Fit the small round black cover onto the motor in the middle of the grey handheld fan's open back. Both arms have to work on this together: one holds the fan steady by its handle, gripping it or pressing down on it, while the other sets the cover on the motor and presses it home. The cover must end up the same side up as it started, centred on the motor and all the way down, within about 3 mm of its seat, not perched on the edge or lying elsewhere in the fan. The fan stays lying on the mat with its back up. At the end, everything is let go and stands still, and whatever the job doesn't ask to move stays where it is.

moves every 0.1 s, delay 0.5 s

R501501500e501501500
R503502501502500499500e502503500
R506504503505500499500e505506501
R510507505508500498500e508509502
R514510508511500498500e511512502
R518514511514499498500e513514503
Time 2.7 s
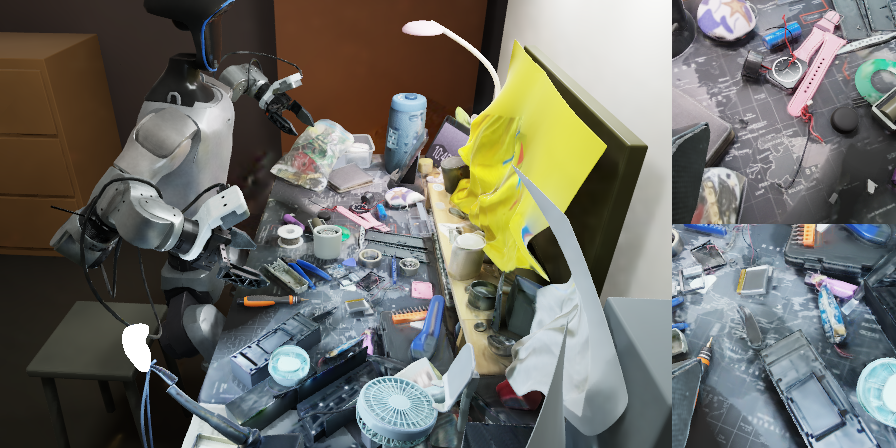C531 R471617416575559531531510405083e405608420 L479618552573556461457493410082e417616556

R522515516516498498500e517516504
R526517521517496498500e520518505
R529518528519494498500e523519507
R532519535520492499500e526519508
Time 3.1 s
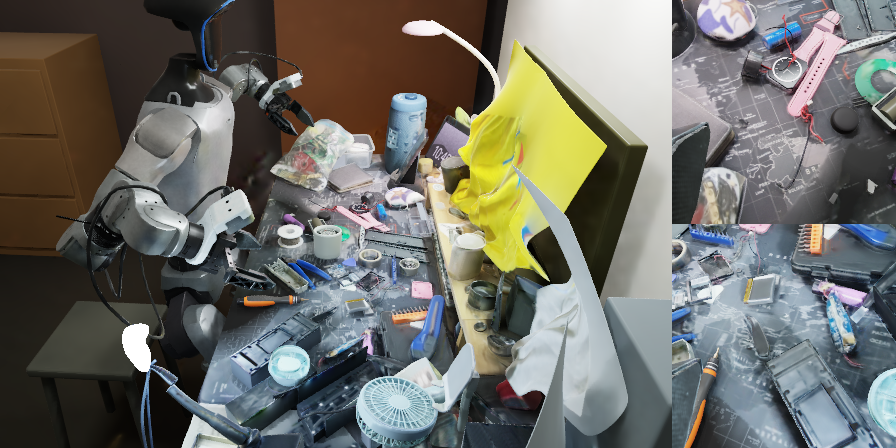C531 R473618417576555534531516406083e407611420 L479618552573556461457493410082e417616556

R534519543520491500500e530518510
R536518553519488501500e533517511
R536515563518485501500e536515513
R534512572517481502500e540513514
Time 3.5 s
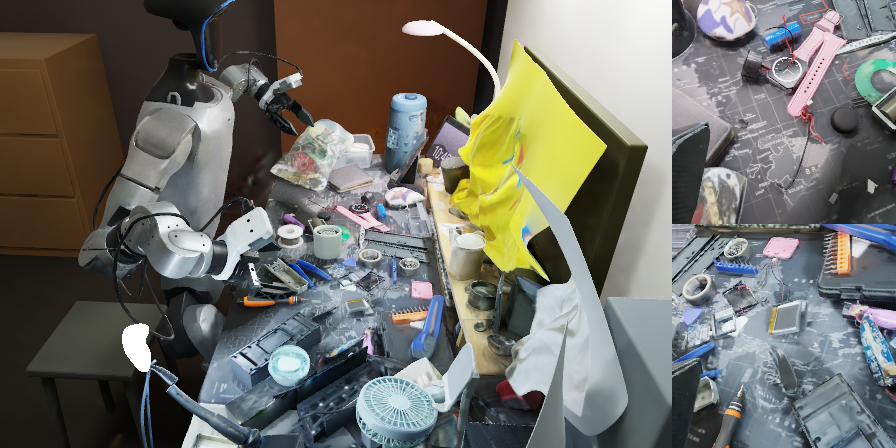C531 R481623423577546545533532411083e414616422 L479618552573556461457493410082e417616556

R530509580515479503500e542510516
R525507587512477504500e543506518
R518504593508475504500e544503520
R509501597504472503500e544499523
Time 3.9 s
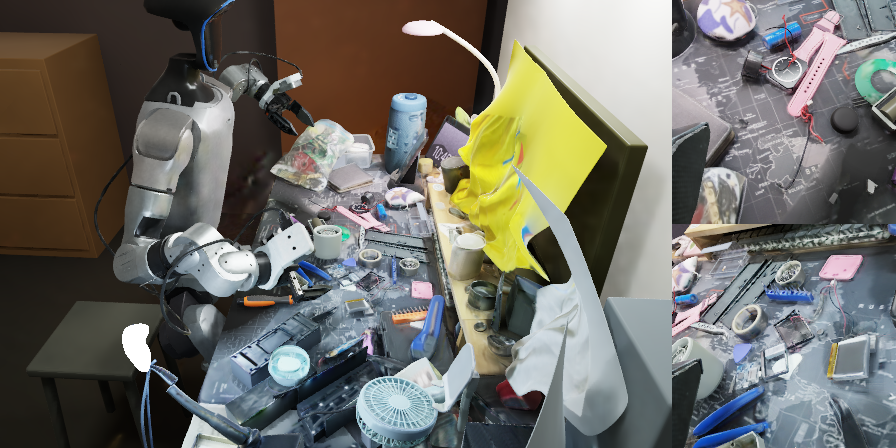C531 R493630437571533562541551425083e424623425 L479618552573556461457493410082e417616556

R499500597500471502500e543495525
R490501595495470501500e541491526
R482504590491471499500e539488527
R475506583487471497500e536485527
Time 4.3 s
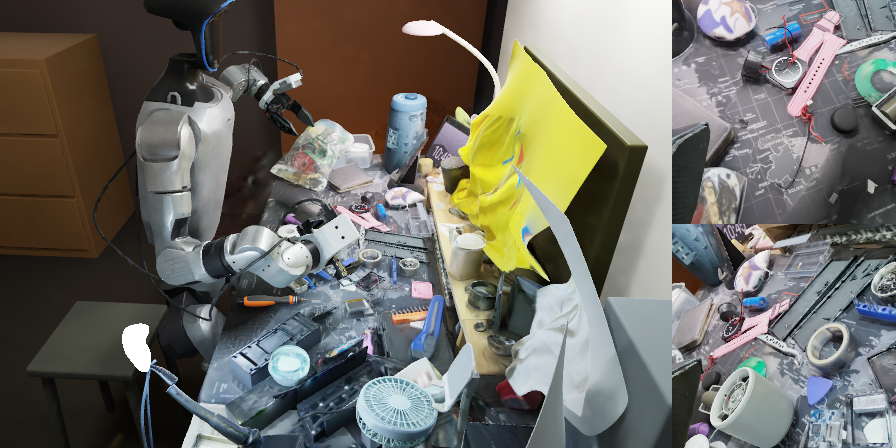C531 R504633463554524581553564445083e439626432 L479618552573556461457493410082e417616556

R470509574485472494500e533482528
R467512564482473492500e530480528
R468516553480476490500e526479528
R471519542479478488500e522478528
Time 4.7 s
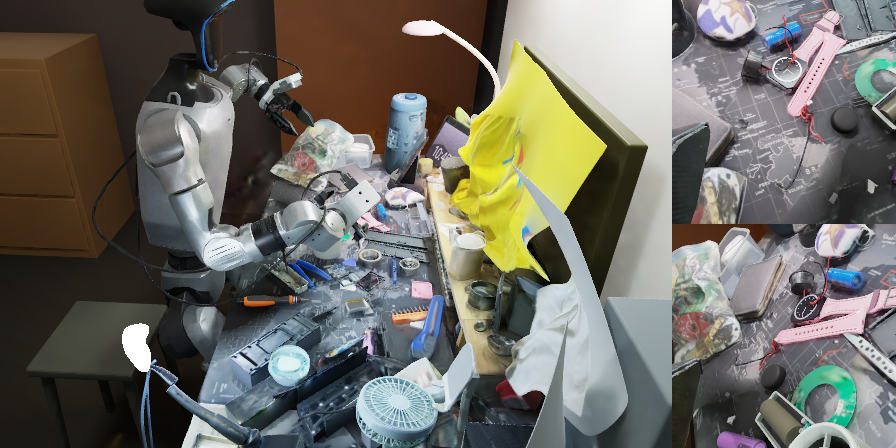C531 R504634495525527593566566464083e453624440 L479618552573556461457493410082e417616556

R475521531479480486500e518478526
R480521523479482485500e515478525
R487520515479484483500e513479524
R492518510481486483500e510480522
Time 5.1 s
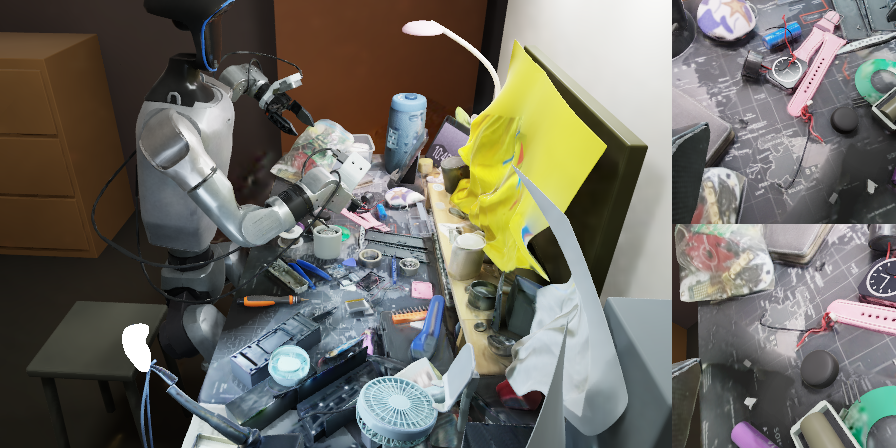C531 R496638518498545589580555474083e464618450 L479618552573556461457493410082e417616556

R498515505483488483500e507482519
R502512502485490484500e506483517
R504508502487492486500e504485515
R505505501490493488500e503488513
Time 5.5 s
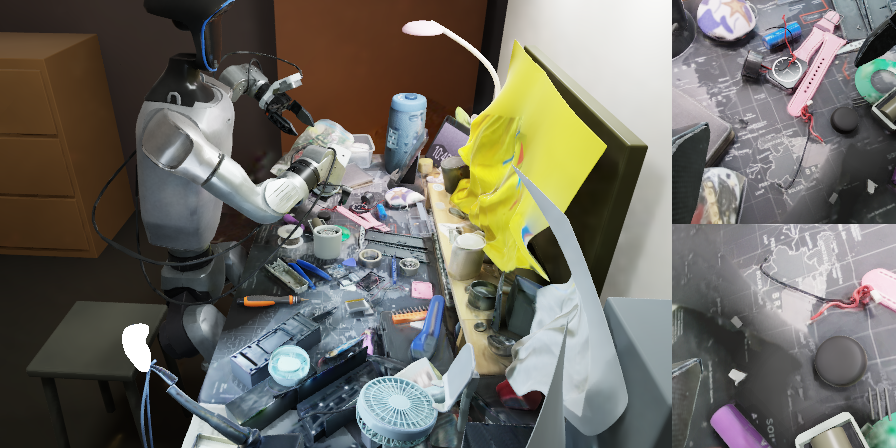C531 R489647527490568573592534481083e471611458 L479618552573556461457493410082e417616556

R505502502493495490500e502491509
R504499502496496493500e501493506
R502496504499497496500e501495504
R501494505501498497500
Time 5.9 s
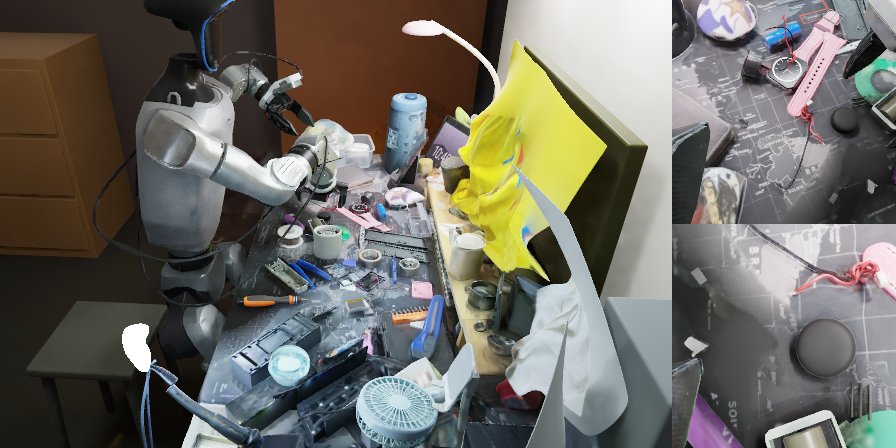C531 R489653527496583555598513488083e473606465 L479618552573556461457493410082e417616556

R500494506501498498500
R500494506501498498500
R500494505
R500495504
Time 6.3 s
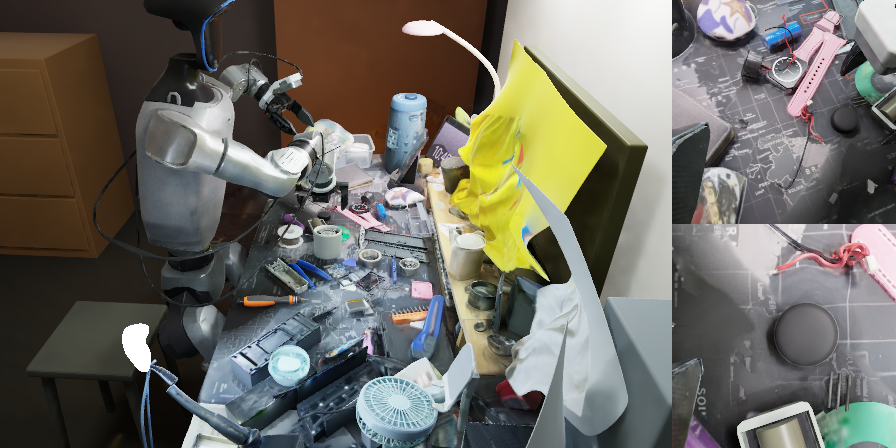C531 R490655526502588548600503491083e473603467 L479618552573556461457493410082e417616556

R499497503
R500498502
hold
hold
